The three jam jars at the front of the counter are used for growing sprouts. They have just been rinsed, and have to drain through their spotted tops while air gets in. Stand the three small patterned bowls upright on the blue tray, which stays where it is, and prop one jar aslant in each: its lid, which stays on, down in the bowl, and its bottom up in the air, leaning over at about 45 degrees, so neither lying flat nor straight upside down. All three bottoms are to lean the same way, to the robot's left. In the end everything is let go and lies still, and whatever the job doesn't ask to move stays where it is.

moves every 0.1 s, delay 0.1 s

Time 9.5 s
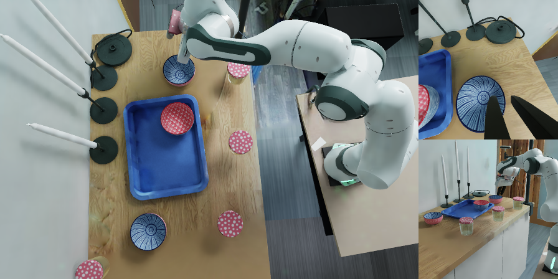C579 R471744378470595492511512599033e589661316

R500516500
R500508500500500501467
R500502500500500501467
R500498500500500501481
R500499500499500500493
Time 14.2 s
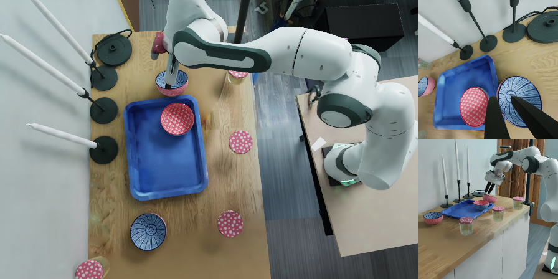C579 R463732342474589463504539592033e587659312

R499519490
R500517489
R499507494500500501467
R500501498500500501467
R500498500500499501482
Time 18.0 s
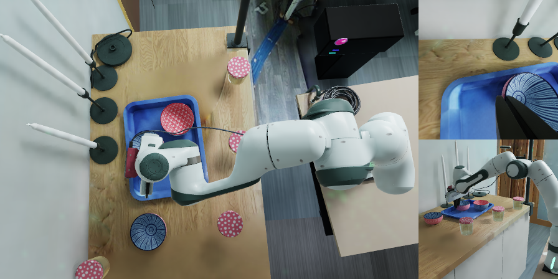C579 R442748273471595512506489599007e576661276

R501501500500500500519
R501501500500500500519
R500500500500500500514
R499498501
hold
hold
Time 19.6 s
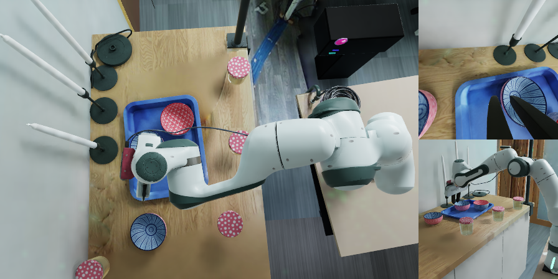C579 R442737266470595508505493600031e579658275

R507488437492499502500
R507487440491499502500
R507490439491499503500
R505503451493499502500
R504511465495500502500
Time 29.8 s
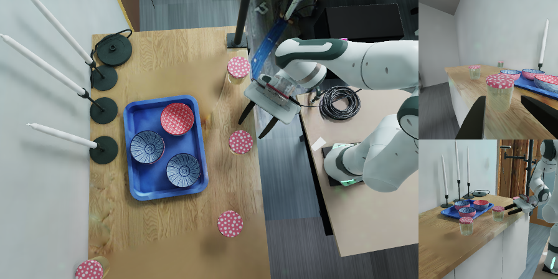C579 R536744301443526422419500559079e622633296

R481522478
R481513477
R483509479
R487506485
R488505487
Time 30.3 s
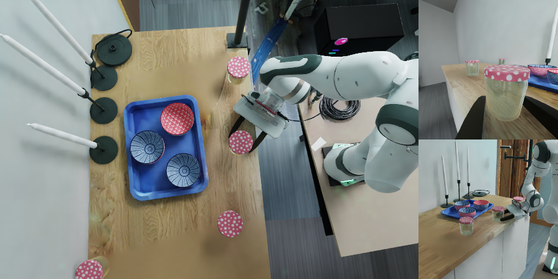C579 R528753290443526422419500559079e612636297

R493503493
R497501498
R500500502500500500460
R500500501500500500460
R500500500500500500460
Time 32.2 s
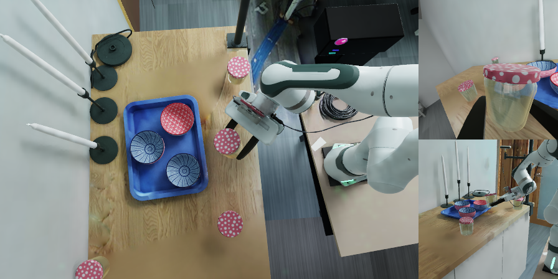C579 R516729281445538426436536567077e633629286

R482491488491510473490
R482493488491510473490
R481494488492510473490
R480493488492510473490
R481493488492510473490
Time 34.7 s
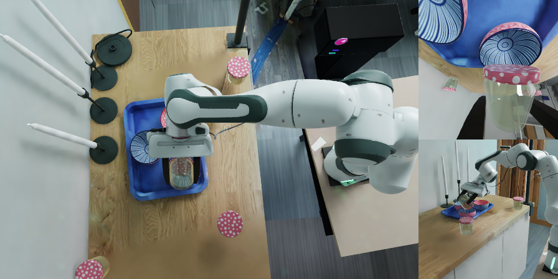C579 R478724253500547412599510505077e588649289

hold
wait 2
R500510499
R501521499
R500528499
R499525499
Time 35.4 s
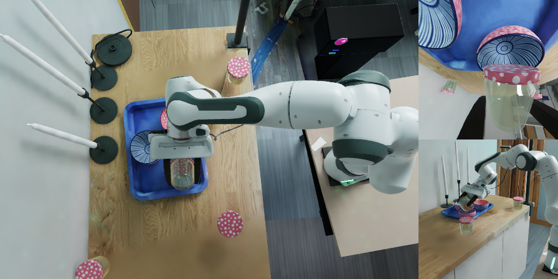C579 R479730253500547412599509505077e587650289

R499514499
R500509500
R499507500
R499509500
R499506500
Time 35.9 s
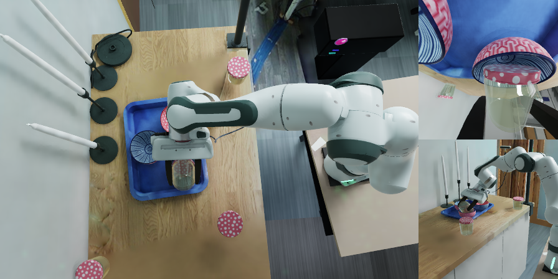C579 R479736253500547412599510505077e584652289

R500504500
R500504500
R500504500
R500504500
R500504500
R499504500
R499503500
R499503500501500500514
R499503500
R499503500
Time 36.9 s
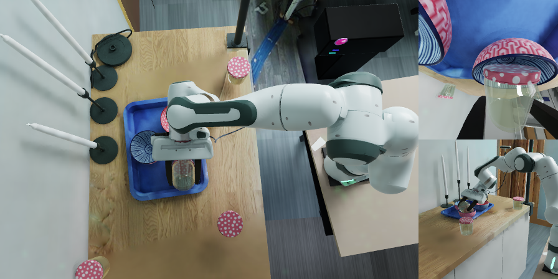C579 R479737253500547412599510505078e584653289

hold
hold
hold
hold
hold
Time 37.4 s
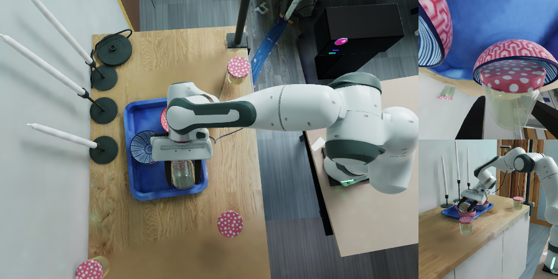C579 R478737253500547412599510505079e585652289

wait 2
R502487505
R503474511
R511471509502497508500
R518479502504494515500
R524495491507492522500
R523502488508491527500
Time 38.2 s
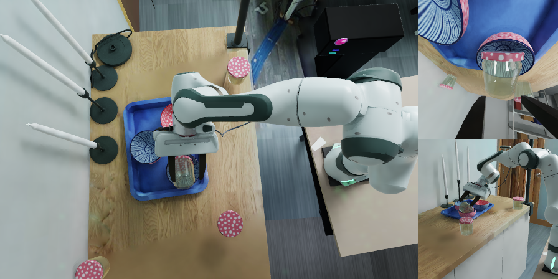C579 R483727256498550414596525513079e592646289

R522504489508491528500
R520504490507490528500
R518502491508490528500
R518502491508491527500
R519502491508491528500
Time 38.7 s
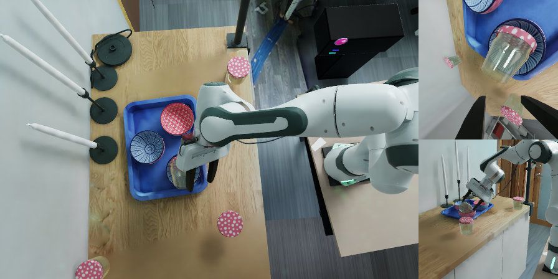C579 R494727251486559420567565536079e608635284

R519502491507490528500
R518503491507490528500
R517502491507490528500
R518502491508491528500
R518501491508491528500
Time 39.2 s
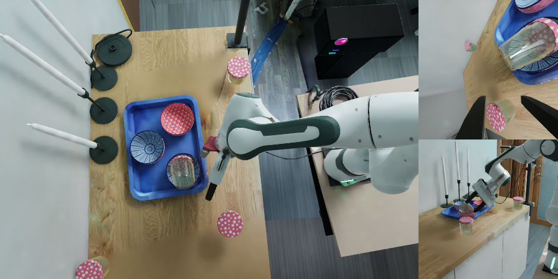C579 R503728246471558424518582555079e623630280

R518502491507491528500
R518502491507490528500
R518502492508490528500
R518501491508490528500
R518500491507491528500
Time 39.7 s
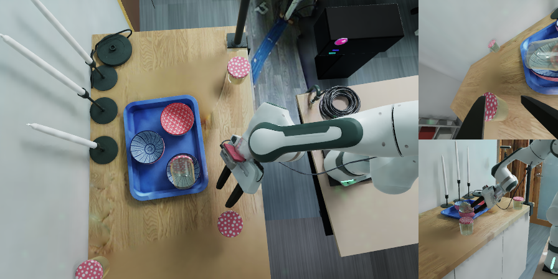C579 R513728242458549424465568564079e635628279

R518502492507491528500
R518502492507490528500
R518502492507490527500
R517505493507490528500
R517509493507490528500
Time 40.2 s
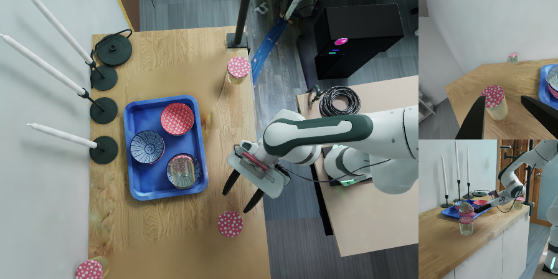C579 R522728237451536421426530560079e642628278

R513512494506492523500
R509513496505494518500
R503507498502497509500
R500502500
R499499501
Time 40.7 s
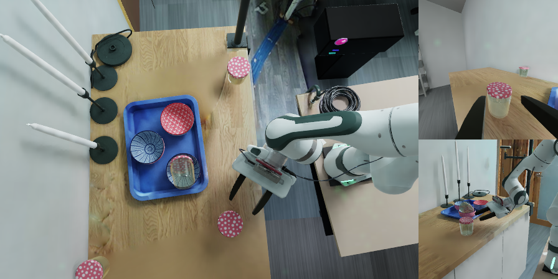C579 R528733235450526417414500552079e638628279

hold
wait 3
R497515496
R494529491
R489541486
R486540484
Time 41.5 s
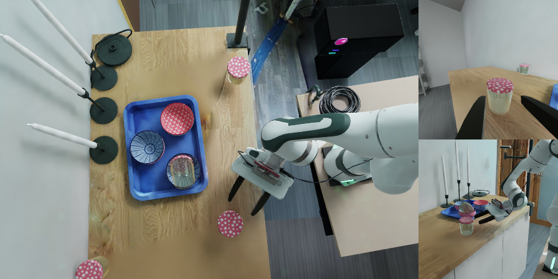C579 R527740232450527417414501552079e631629279

R484530480
R482523474
R482513474
R484510478
R487506483
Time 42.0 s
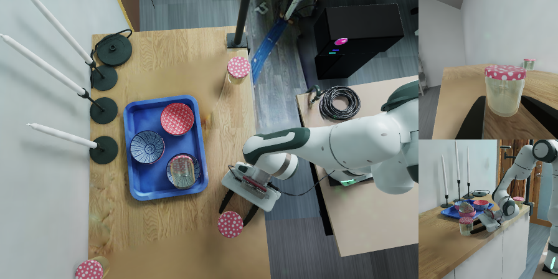C579 R519753221451526417414500551079e611634277

R489506485
R493505491
R497503498
R499501501500501500460
R499500501500501500460
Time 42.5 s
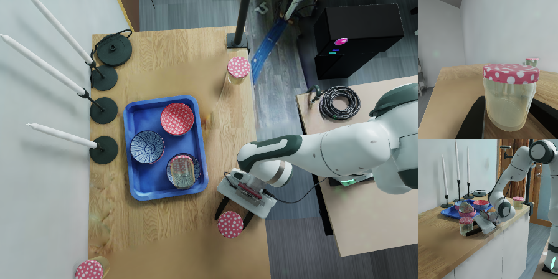C579 R516755216450526417414500552078e607636276

R500500500500501500460
R500500500500500501460
R500500500500500501460
hold
hold
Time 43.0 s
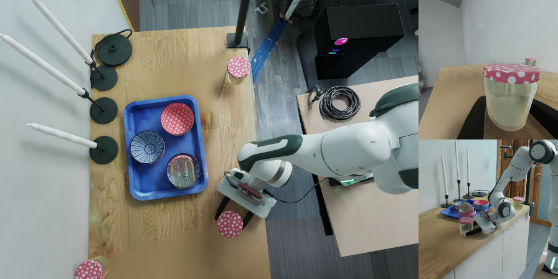C579 R516754216450526418415500552077e608635276

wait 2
R499484500500500499490
R498468501500501498490
R493450506496504488490
R490446510491507479490
R485449513489509476490
R483451514489509475490
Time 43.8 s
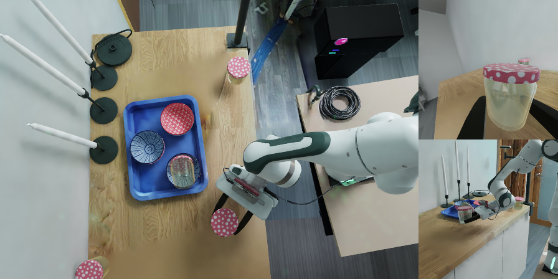C579 R511732220448529419424528559077e624630276

R481457516489509474490
R477459519489509474490
R473468522489509474490
R471473523489509474490
R467481527489509474490
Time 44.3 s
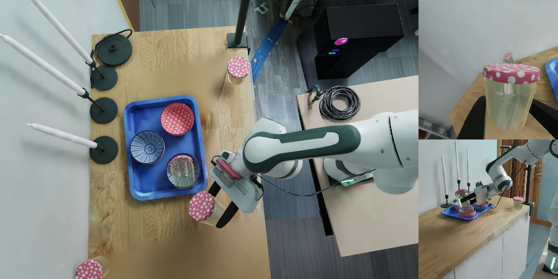C579 R500715229450536421455567559077e631629278

R464486528489509474490
R462489530489509474490
R462488529489509474490
R462487529489509474490
R462488530489509475490
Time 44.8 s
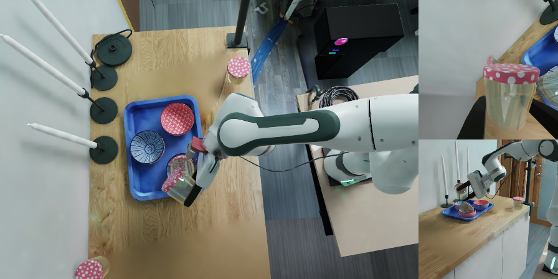C579 R482708244455543422504589546077e618632280

R461488530489509475490
R462488529489509474490
R461487530489509474490
R461487530489509474490
R463493529489509475490
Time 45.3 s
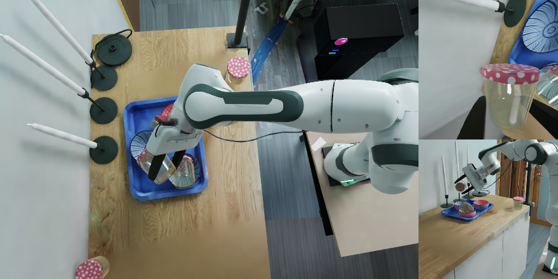C579 R462703260462546420553582522077e600640286

R465497527489509475490
R469510523488509474490
R472519521489509474490
R478536516489509476490
R483544511490509477490
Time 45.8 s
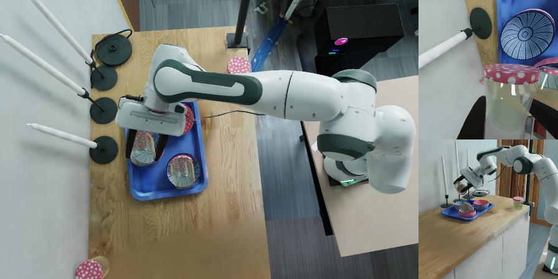C579 R447710272469545416587548494077e581657293

R489536506492507483490
R492523504495504489490
R496504501498502495490
R499499500
R499497500
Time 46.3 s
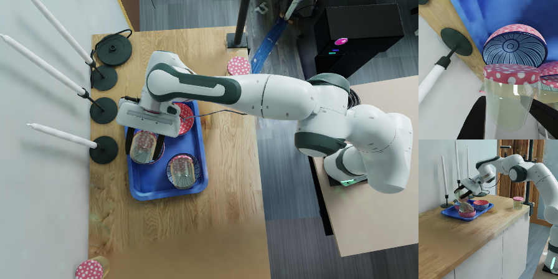C579 R443724275472543414595526482077e573669296

R499498500
R499498500
R499498500
hold
hold
hold
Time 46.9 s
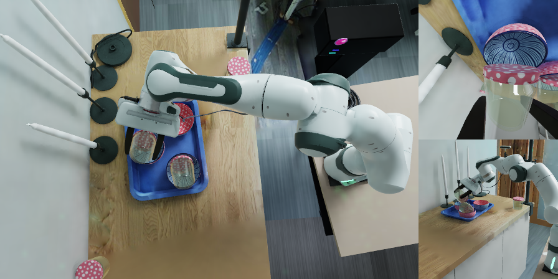C579 R443724275472543414595526482077e573669296

hold
R500511498
R500522497
R500528497
R499524498
R499513500
R499508500
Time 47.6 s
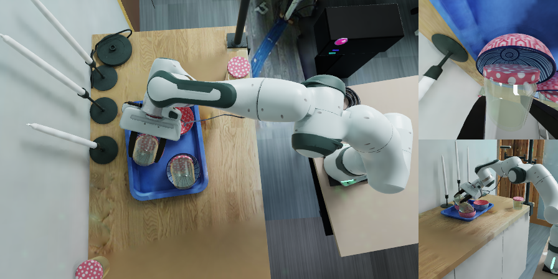C579 R443734274472544414595526482077e572671296

R500506500
R500507500
R499505500
R499502501
R499502500
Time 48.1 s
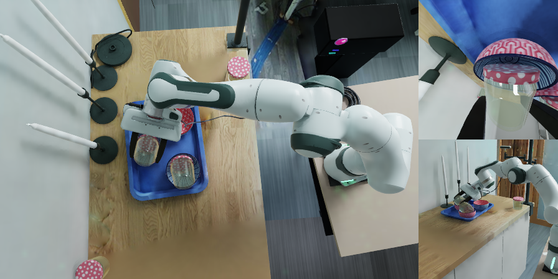C579 R443736274472543414595526482077e571672296

R499502500
R499502500
R499502500
R500502501
R500502501
R500502500
hold
hold
R500502500500500499514
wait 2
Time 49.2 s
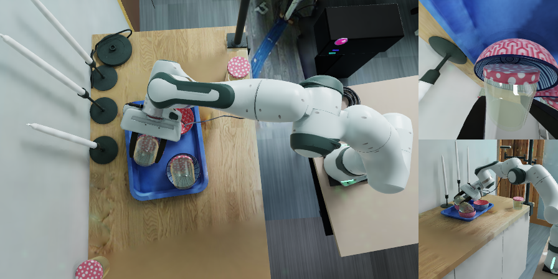C579 R443737274472543414595526482078e571673296

hold
R500496500
R501499500
hold
hold
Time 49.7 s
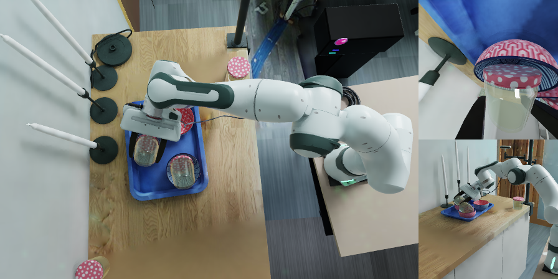C579 R443737274472543414595525482079e571672296

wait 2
R505488505
R509476510
R516467516505499504500
R520469518510497508500
R524474517517496512500
R525477519522495515500
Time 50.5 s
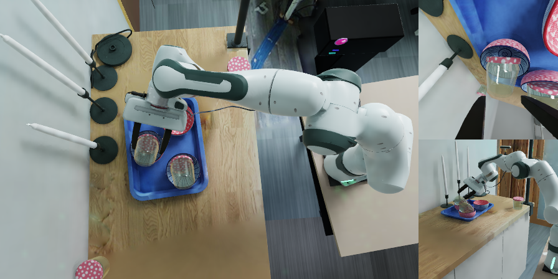C579 R449724281471550418593535488079e579661296

R529481521524495517500
R532484523524495517500
R538491529524495516500
R542494532524494516500
R546501535522495516500
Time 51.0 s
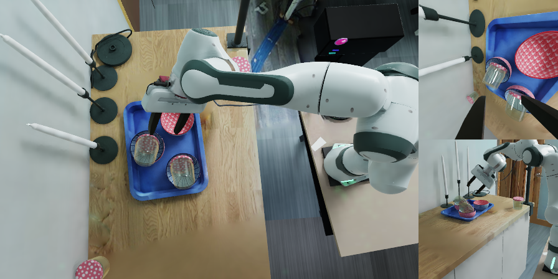C579 R465714295460570441577561519079e600641290

R548506537521495515500
R550509537520495515500
R548506538520495515500
R549506538520496515500
R548506537520496514500
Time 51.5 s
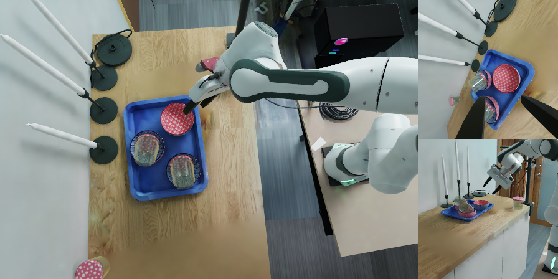C579 R490716316443575465555566551079e625630287

R547506536520495515500
R547506537520495515500
R548506538519495515500
R548505537520495515500
R547504537520495515500
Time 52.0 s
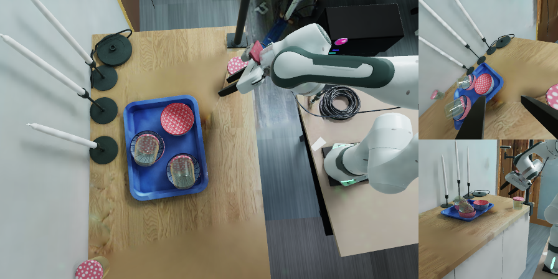C579 R517718339425565487530551581079e647629285

R545505536519495515500
R526504521511497509500
R520506517511497509500
R512506511511497507500
R524511521513498511500
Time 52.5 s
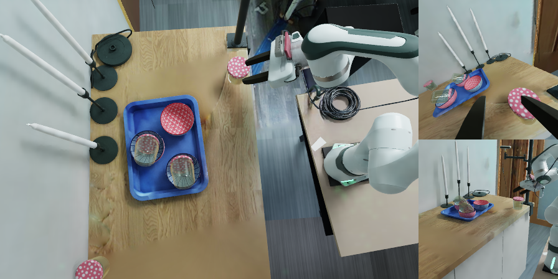C579 R533721352414551497516533593079e658630287

R519506515511497508500
R520513517515497512500
R520521517521494515500
R521527519521496516500
R518525517518497513500
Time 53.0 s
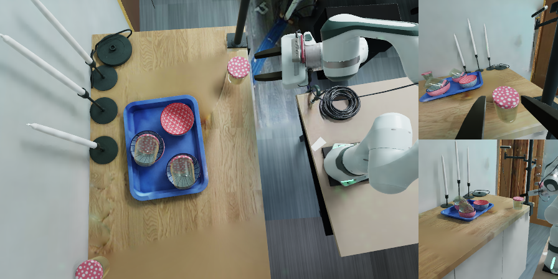C579 R542728359406535501505511599079e659631290

R505512507509498506500
R498503502
R497498501
hold
hold
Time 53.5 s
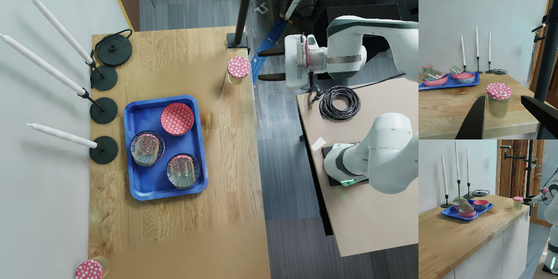C579 R545732362404526502502500600079e651630294

hold
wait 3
R495514501
R490528501
R483541501
R479542503
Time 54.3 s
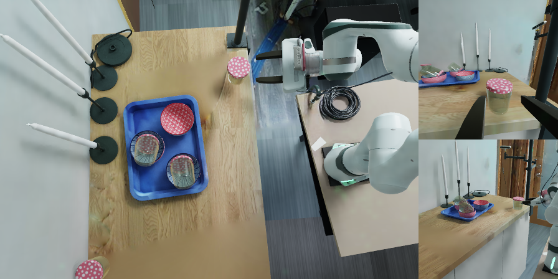C579 R543740361404527502502500600079e641630295

R475531504
R471523503
R470512502
R473509503
R479506503
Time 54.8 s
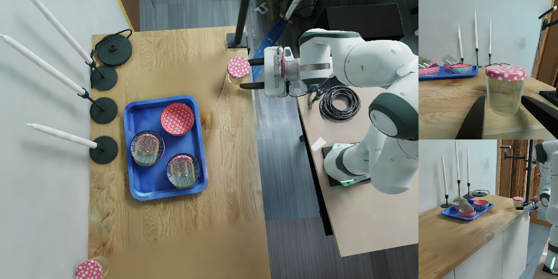C579 R529753362404527502502499600079e612636298

R482505502
R491503501
R498502501
R501500501499500500460
R501500500499500500460
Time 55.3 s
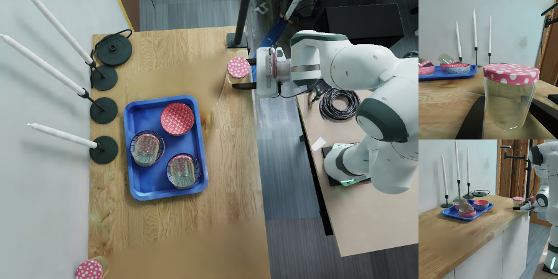C579 R523754362404527502502500600078e606639298

R500500500500500500460
R500500500500500500460
R500500500500500500460
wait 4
R500483499499500499490
R499466498497501498490
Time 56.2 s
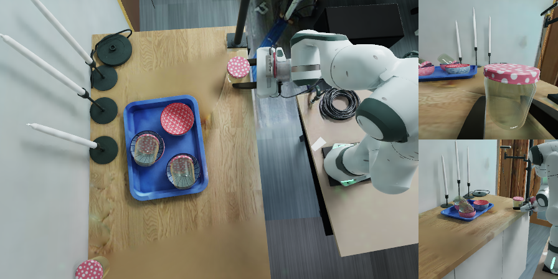C579 R523754362404527502502500600077e609638297

R493455493489504490490
R490461487481506482490
R483471481479505479490
R487482489487503487490
R493490492489503489490
